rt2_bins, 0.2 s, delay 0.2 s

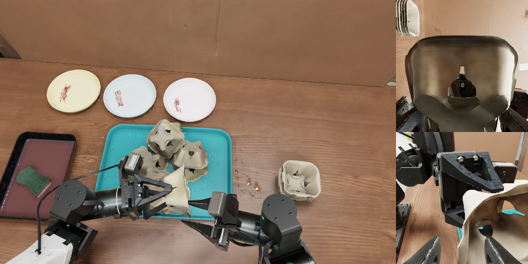R 181 -28 251, 20 97 -17, 98 -20 0, 37. L 219 23 244, 22 -97 4, 3 4 100, 60. Camera 51 -42 847, 47 2 -88, 7 -100 2

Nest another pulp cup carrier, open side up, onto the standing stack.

0 128 128 128 127 128 128 255 128 128 127 128 129 128 202
